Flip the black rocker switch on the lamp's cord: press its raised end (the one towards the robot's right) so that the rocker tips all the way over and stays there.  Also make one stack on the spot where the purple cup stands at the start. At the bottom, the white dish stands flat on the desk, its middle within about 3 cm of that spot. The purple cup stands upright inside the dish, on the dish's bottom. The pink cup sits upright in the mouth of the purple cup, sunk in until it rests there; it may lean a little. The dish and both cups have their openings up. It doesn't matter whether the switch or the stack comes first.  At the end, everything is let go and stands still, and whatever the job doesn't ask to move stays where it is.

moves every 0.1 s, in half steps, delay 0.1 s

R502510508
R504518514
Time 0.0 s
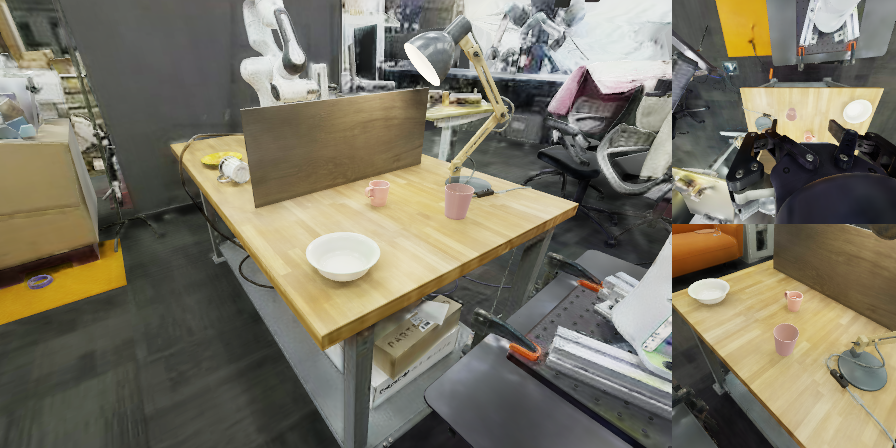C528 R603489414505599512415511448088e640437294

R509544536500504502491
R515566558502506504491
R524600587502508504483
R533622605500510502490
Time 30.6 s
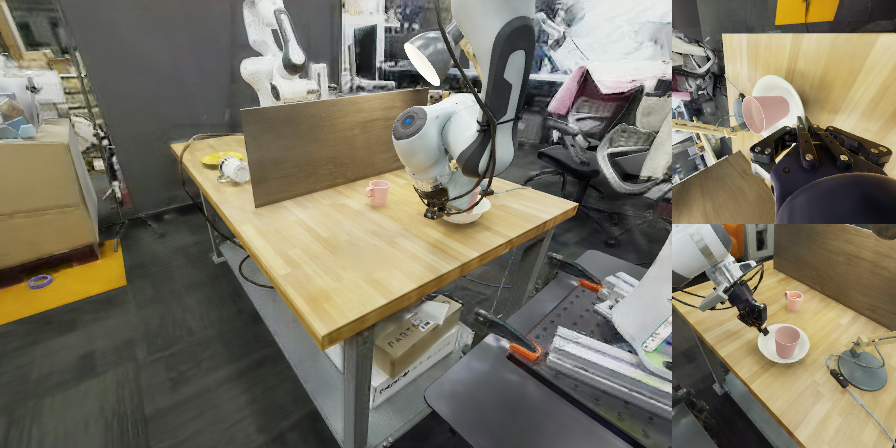C528 R574598444546577545447564444006e565451359

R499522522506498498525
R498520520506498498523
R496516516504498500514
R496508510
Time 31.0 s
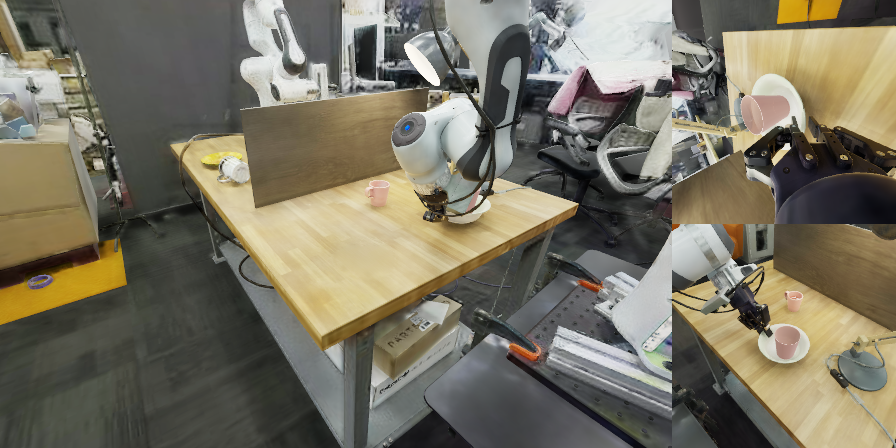C528 R575600446546575547448566445028e563453360

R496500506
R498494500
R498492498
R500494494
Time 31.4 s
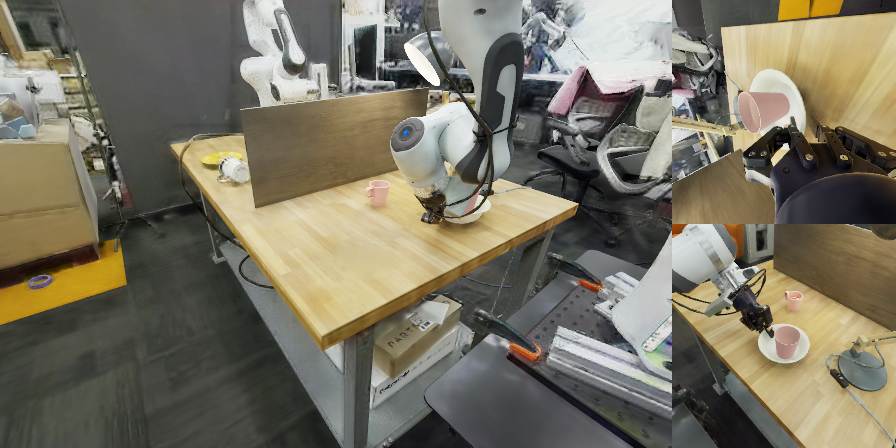C528 R574601447546575548449566446030e561455360

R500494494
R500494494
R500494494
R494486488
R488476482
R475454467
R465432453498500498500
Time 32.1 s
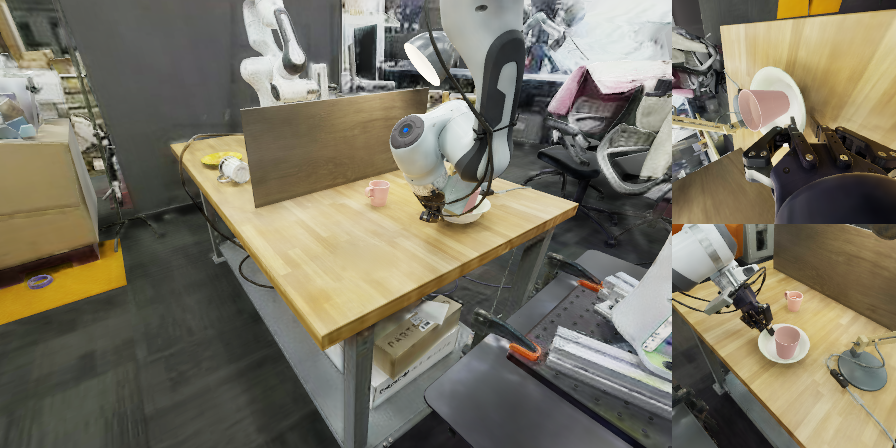C528 R572600447545575548448566446030e563453360

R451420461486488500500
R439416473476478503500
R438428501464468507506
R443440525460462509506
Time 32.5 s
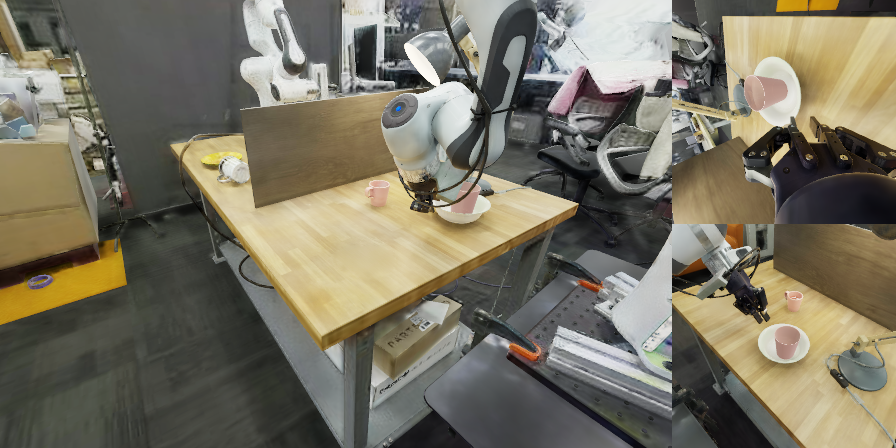C528 R563591445539578548451562439031e570446357

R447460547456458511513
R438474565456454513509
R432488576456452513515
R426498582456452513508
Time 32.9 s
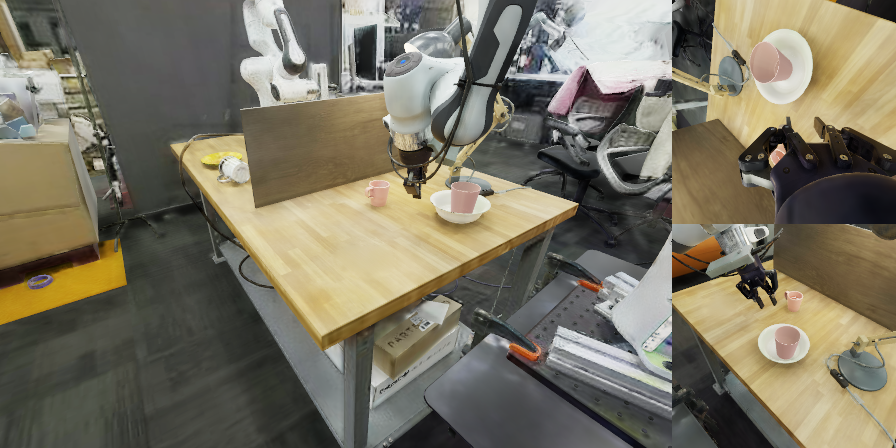C528 R555583451526589538462545419046e581441362

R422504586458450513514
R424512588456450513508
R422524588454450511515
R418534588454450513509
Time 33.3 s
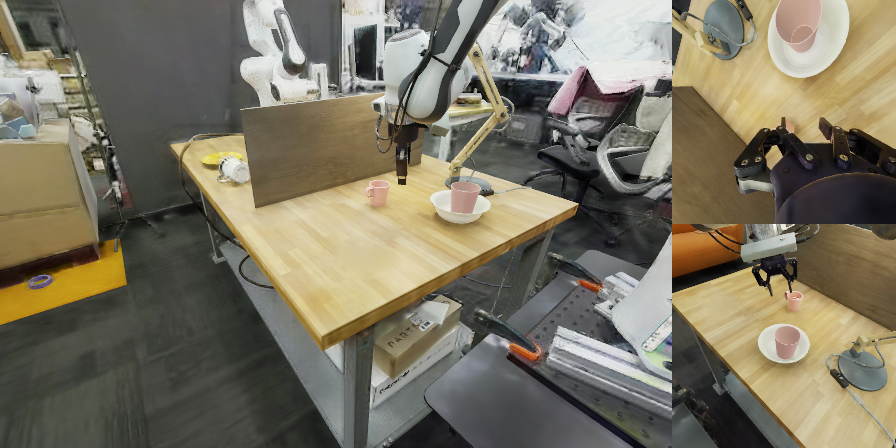C528 R546579464511596525480526406062e587443372

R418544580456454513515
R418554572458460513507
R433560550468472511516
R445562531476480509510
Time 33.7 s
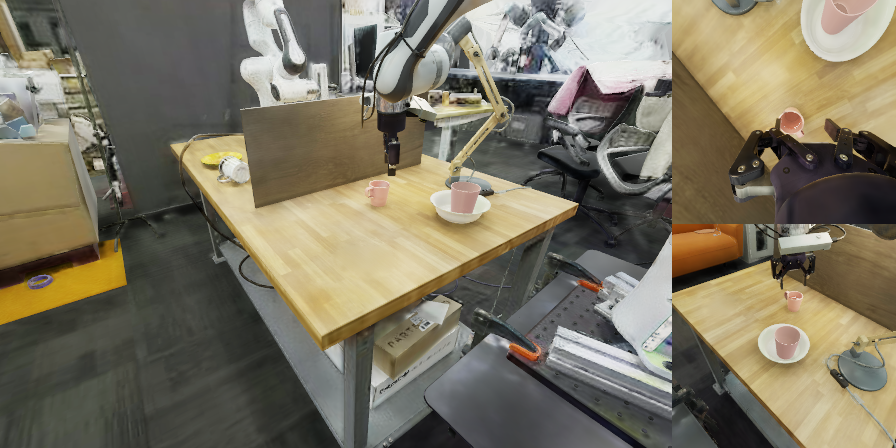C528 R538580476504600509500509400079e589452384

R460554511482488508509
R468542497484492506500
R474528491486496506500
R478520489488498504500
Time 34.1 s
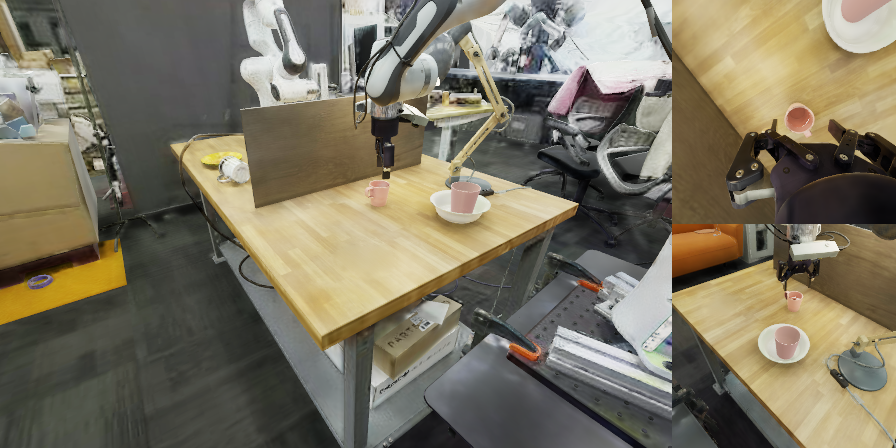C528 R535585480502600505506505400088e588459390

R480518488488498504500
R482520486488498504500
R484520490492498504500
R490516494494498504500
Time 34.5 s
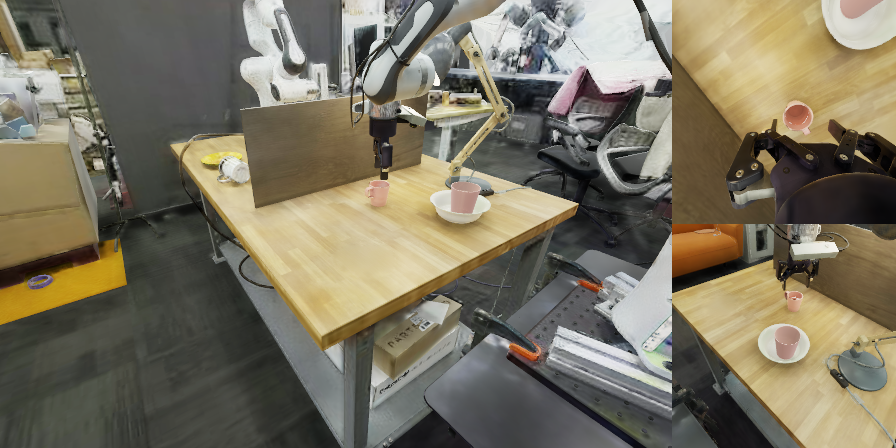C528 R533585479501600502506502400088e588460391

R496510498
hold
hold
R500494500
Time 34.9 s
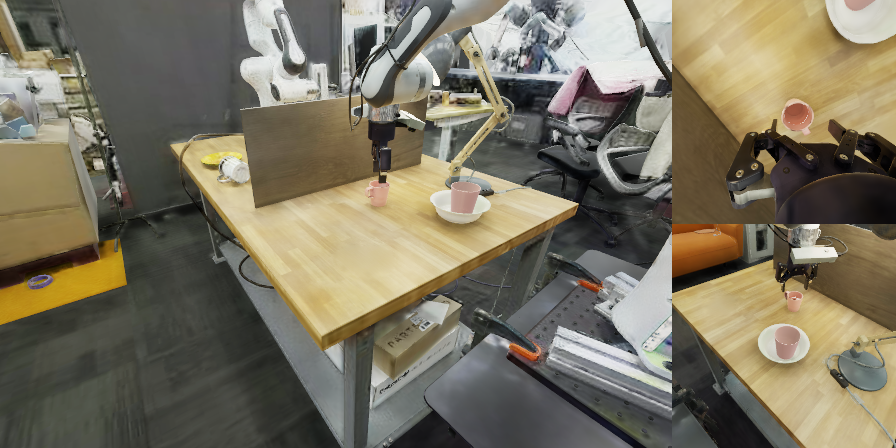C528 R532588479500600499507499400088e588462392

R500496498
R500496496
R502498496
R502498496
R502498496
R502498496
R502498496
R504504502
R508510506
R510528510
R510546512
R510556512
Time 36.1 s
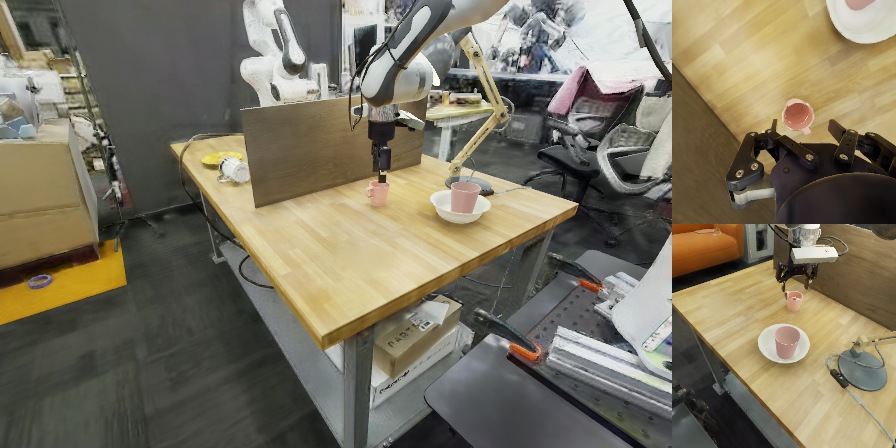C528 R532588479500600499507499400088e588462393

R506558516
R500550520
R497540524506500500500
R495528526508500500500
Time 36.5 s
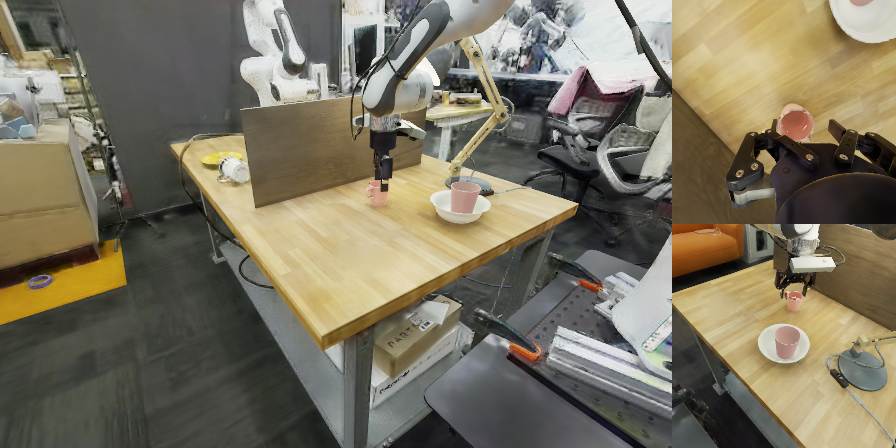C528 R534594477500600497506497400088e587465394

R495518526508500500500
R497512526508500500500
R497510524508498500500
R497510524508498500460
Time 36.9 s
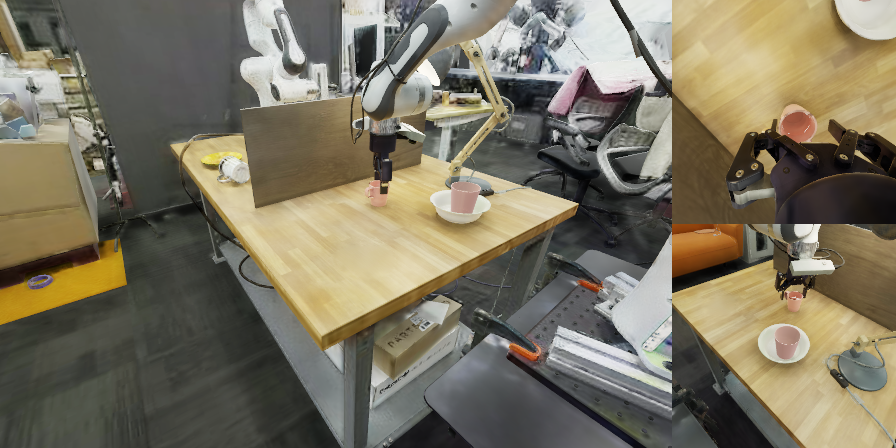C528 R534596478500600497506497400088e587466395

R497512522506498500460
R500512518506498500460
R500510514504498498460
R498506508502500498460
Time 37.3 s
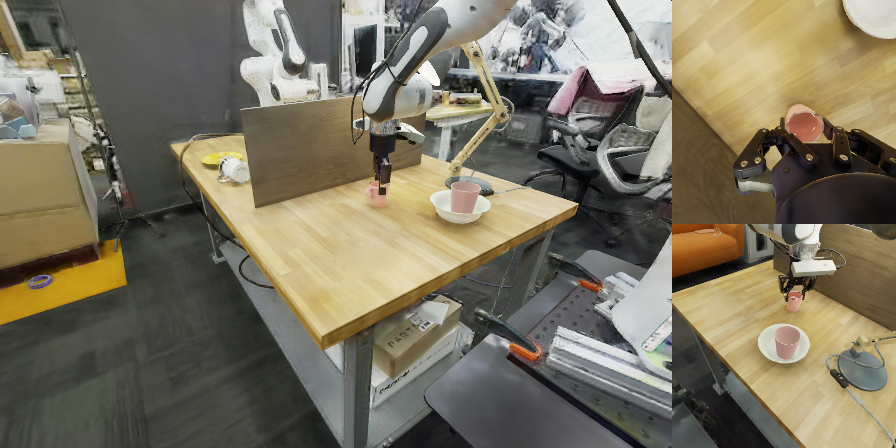C528 R533596480499600499506499400064e587467395

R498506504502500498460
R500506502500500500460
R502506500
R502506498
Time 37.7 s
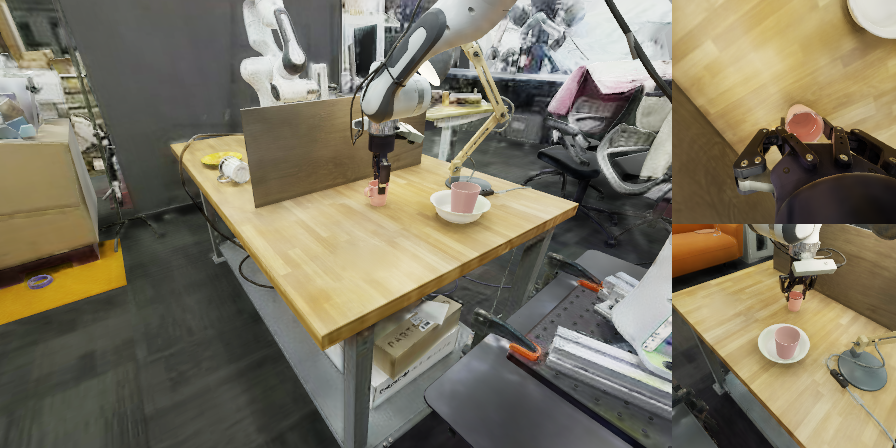C528 R533596481500600500507500400064e587467395

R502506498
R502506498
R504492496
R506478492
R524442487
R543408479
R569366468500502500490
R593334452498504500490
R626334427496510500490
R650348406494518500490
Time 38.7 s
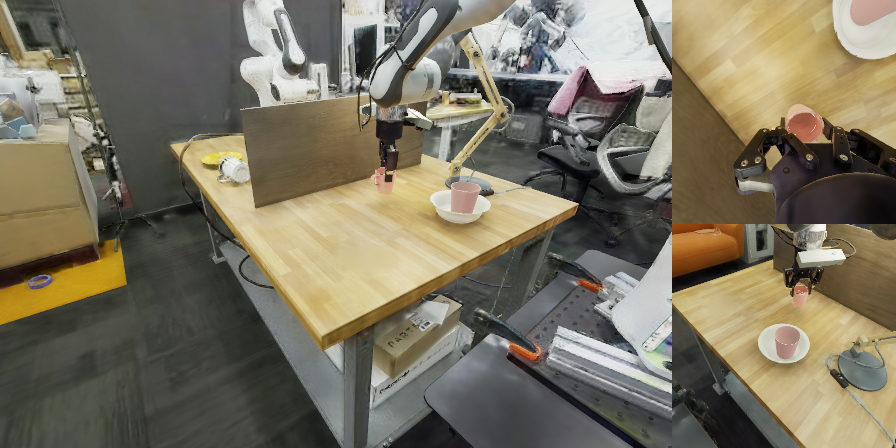C528 R540585483500600503505503400064e591459392

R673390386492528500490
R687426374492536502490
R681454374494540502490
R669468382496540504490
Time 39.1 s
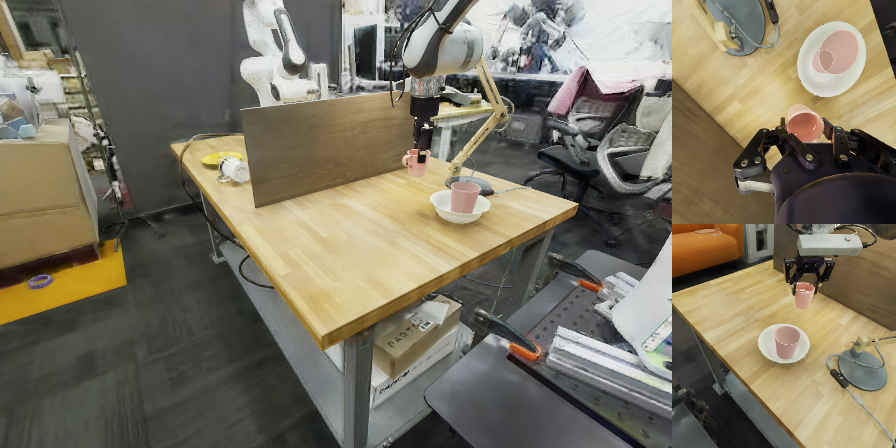C528 R564572475501600501492501400064e601445381

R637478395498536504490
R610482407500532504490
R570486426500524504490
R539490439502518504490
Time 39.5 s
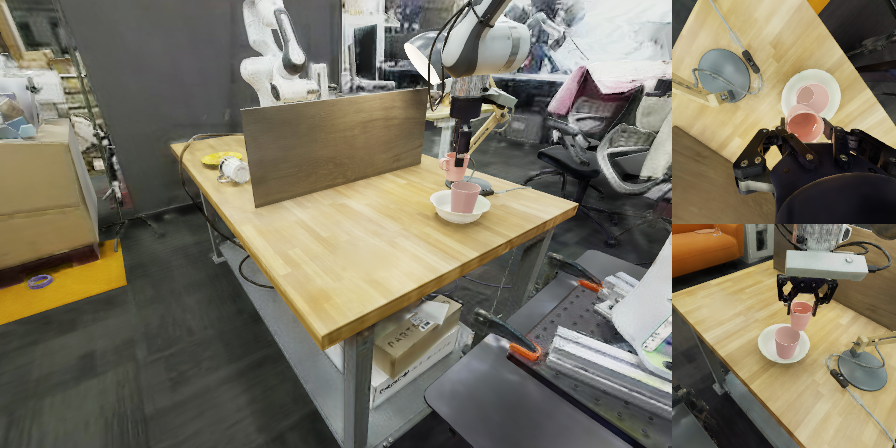C528 R585572466502600499476500403064e607438373

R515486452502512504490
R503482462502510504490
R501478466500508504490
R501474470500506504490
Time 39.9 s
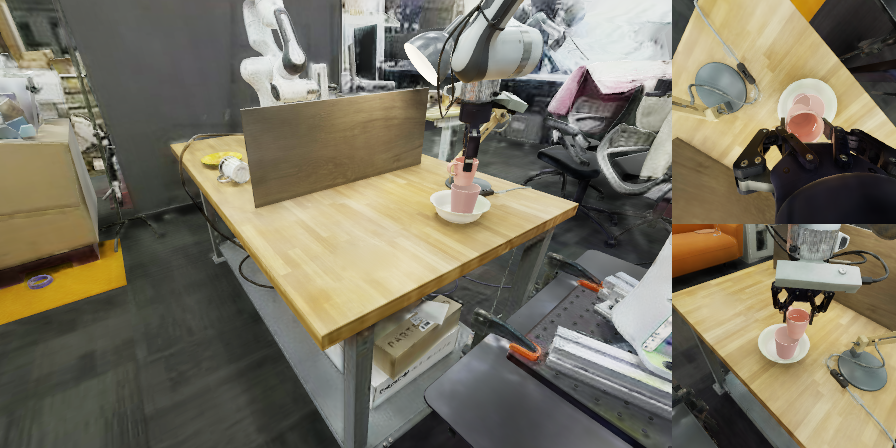C528 R589574463502600500473500404064e609437372

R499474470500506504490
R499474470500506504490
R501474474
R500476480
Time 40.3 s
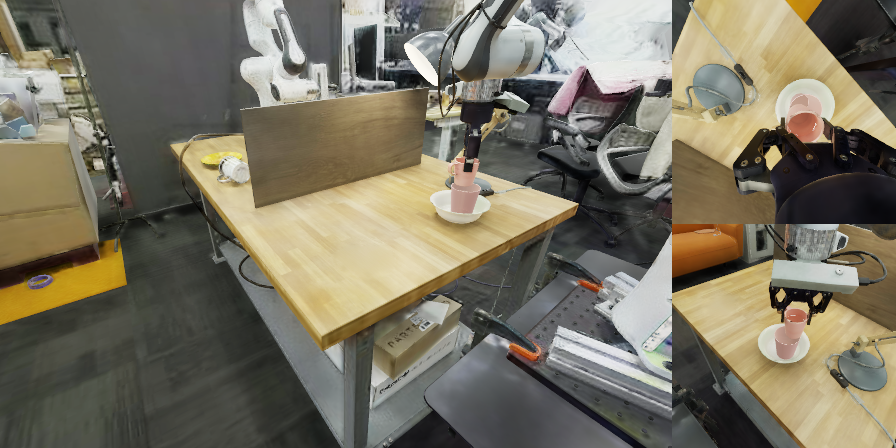C528 R589573461501600499471500404064e609436370

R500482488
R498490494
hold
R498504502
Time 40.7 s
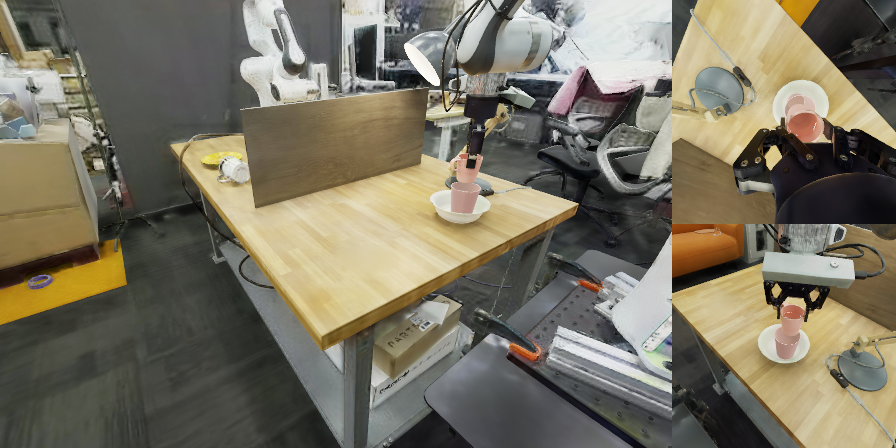C528 R589570459500600501470500405064e610434366

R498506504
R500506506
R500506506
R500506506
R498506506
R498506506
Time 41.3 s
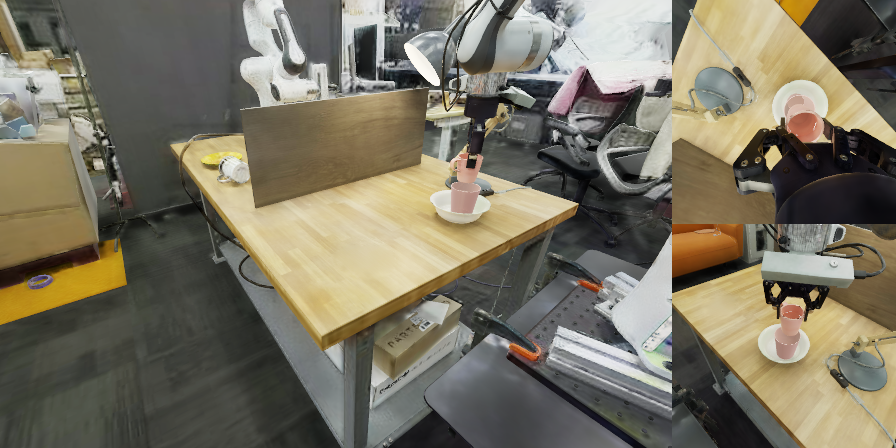C528 R589570458500600500470500405064e610434366

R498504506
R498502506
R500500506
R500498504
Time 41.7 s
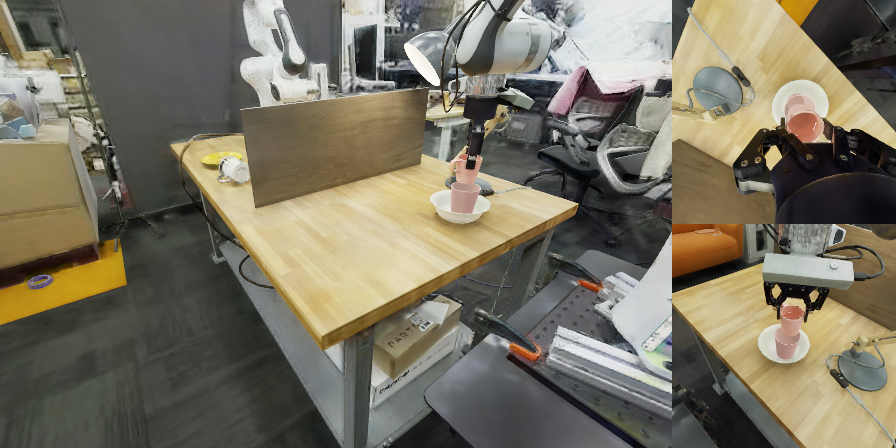C528 R589571459500600500470500405064e610434367

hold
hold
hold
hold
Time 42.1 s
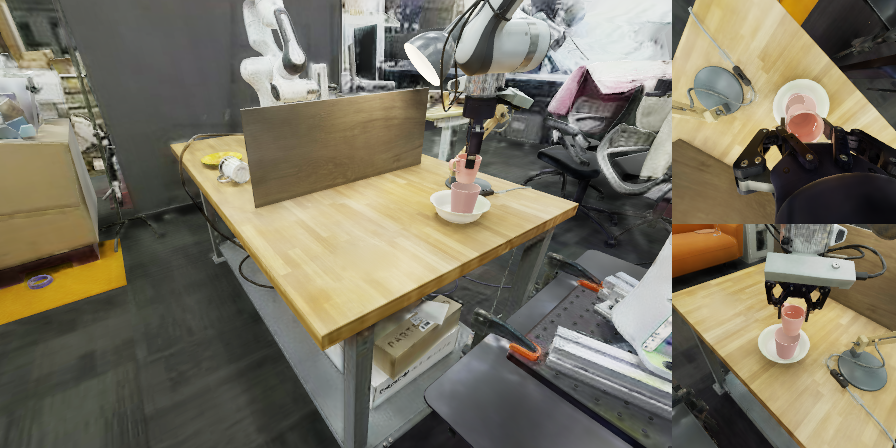C528 R589571459500600500470500405064e610434367

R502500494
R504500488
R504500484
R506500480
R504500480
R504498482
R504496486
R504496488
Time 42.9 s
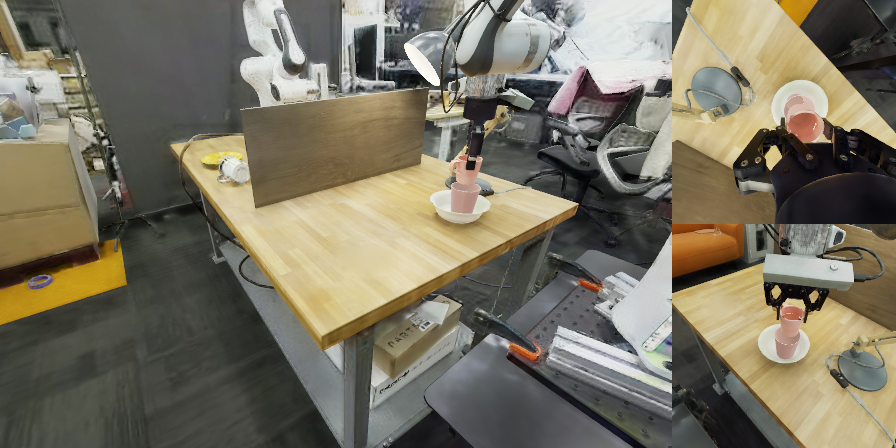C528 R589571458500600499470499405064e610434367

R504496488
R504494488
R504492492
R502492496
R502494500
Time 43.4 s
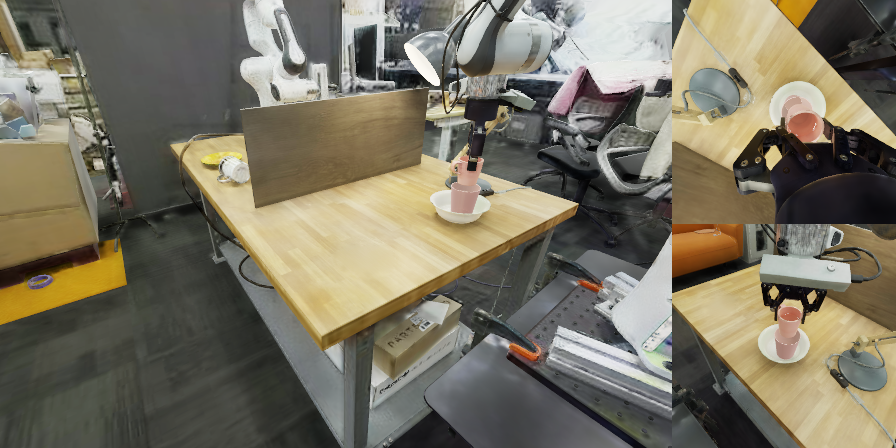C528 R589571457500600499470499405064e610434366

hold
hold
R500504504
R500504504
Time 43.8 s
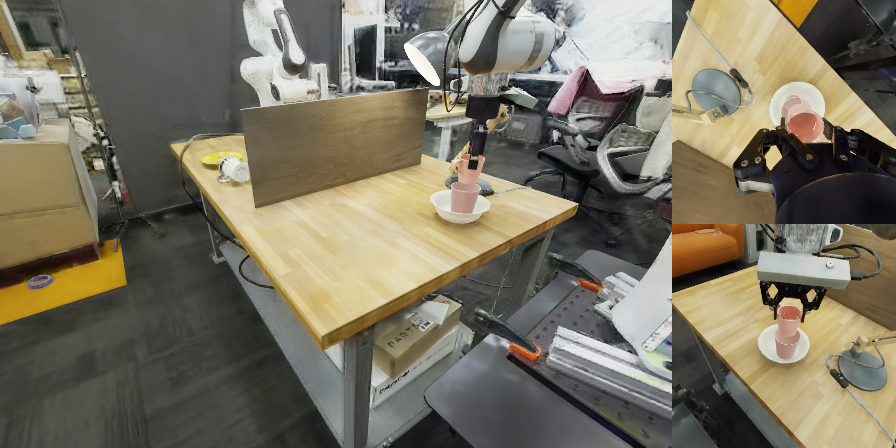C528 R590570457500600500470500405064e610433365

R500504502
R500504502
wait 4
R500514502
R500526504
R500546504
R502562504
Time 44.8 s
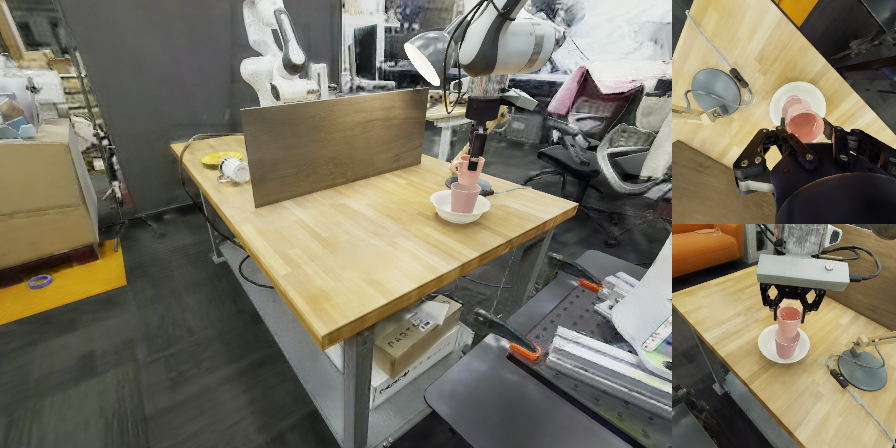C528 R590572457500600500470500405064e610434366

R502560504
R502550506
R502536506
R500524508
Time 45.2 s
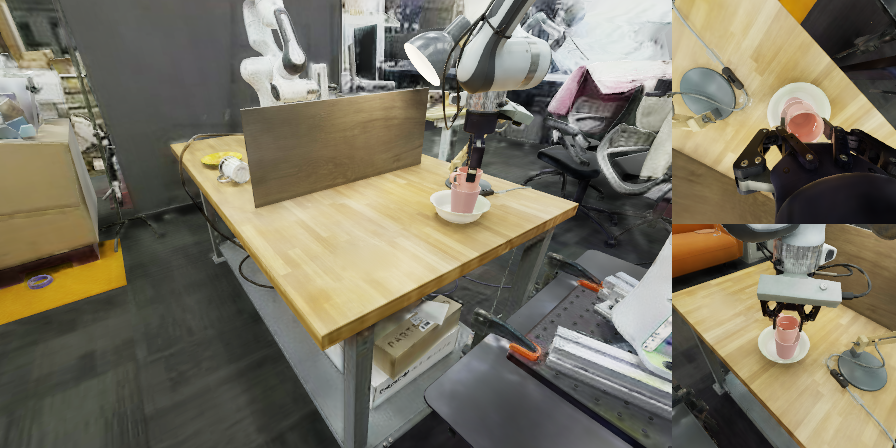C528 R590579456500600500470500405064e609436371

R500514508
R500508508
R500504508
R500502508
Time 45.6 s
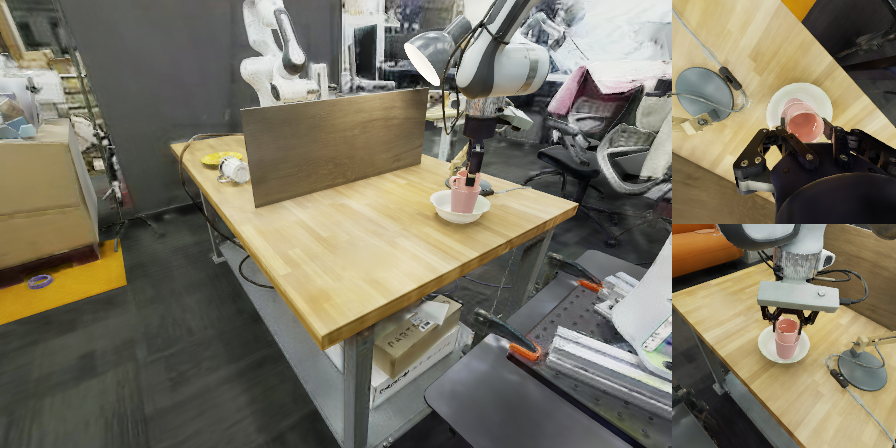C528 R590581456500600500470500405064e609437372

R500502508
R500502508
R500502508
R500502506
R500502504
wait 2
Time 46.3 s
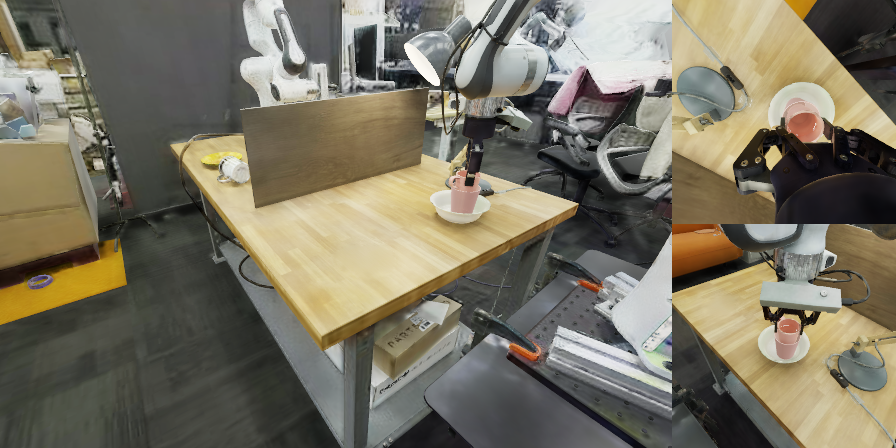C528 R590582457500600500470500405064e609437373

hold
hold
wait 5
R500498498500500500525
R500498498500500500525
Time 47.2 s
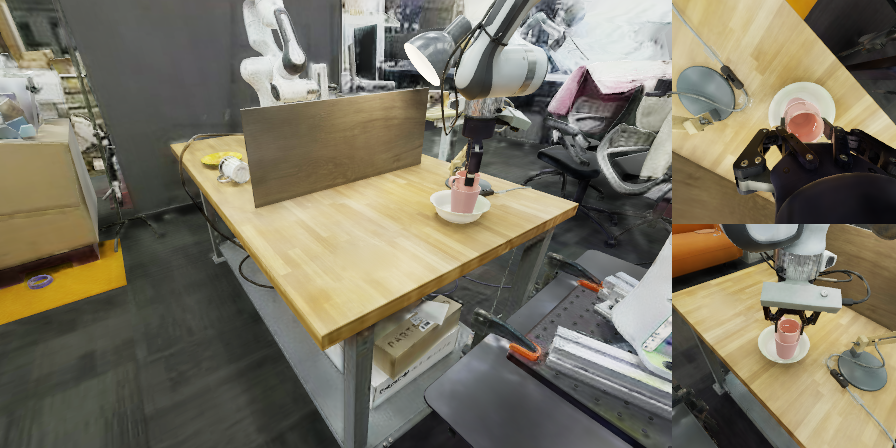C528 R590582458500600500470500405064e609438373

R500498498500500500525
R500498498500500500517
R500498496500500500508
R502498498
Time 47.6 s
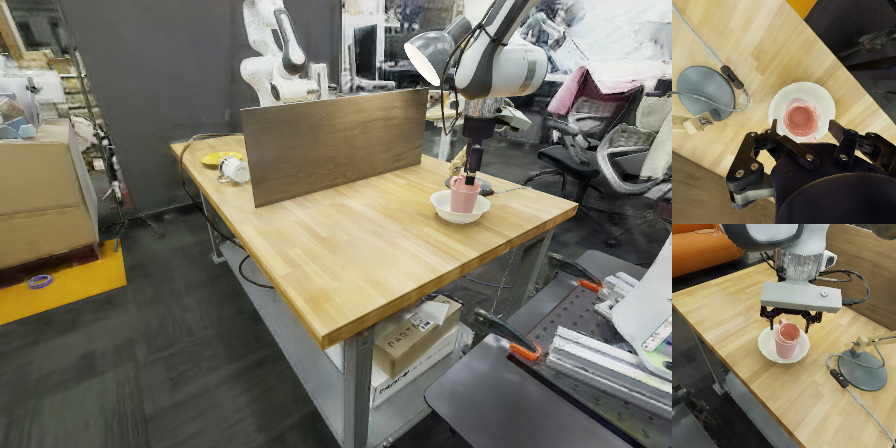C528 R590582458500600500470500405088e609437373

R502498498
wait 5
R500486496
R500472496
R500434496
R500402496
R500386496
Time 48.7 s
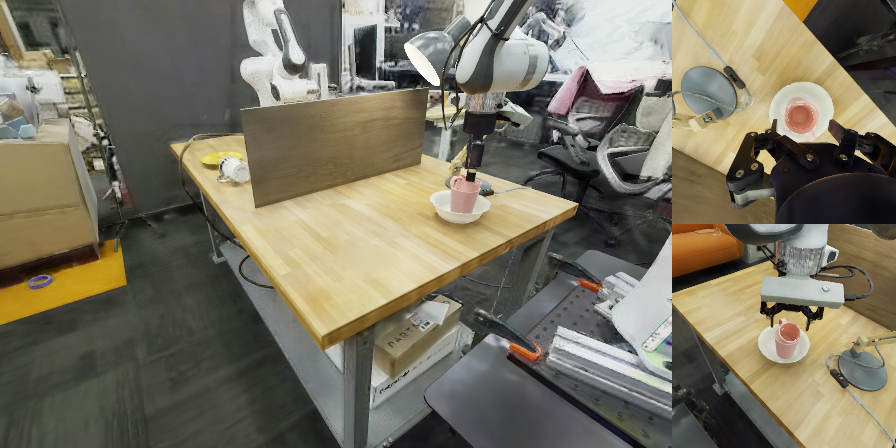C528 R590578458500600500470500405088e609436370

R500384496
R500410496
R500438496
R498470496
